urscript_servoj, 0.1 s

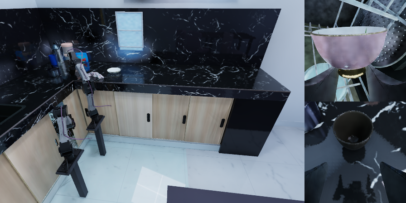R joints -44 82 119 -58 1 0, 256 -481 86, 67 -66 -35, -70 -71 0, 86. L joints -60 138 66 34 -78 117, 358 -50 -326, 93 34 -13, -36 83 -42, 42. Camera -712 956 649, 10 -85 -52, -99 -12 0
servoj([-0.7654, 1.4348, 2.0834, -1.0107, 0.0110, -0.0033]) # right
rq_move(4) # right
servoj([-1.0519, 2.4121, 1.1529, 0.5889, -1.3616, 2.0398]) # left
rq_move(131) # left

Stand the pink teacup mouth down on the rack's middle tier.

rq_move(1) # right
servoj([-1.0527, 2.4583, 1.2136, 0.6707, -1.3827, 2.0352]) # left
rq_move(255) # left
